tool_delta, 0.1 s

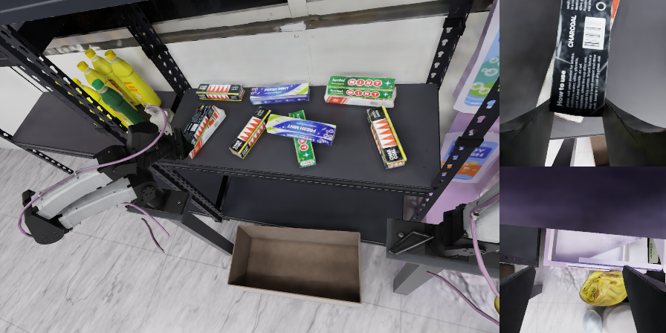R 523 510 208, 21 54 81, 97 -3 -24, 87. L -438 668 537, 29 55 78, 94 0 -34, 46. Camera 732, -26 82 51, 95 30 0

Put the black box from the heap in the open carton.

R500500500 L518502487499499500455
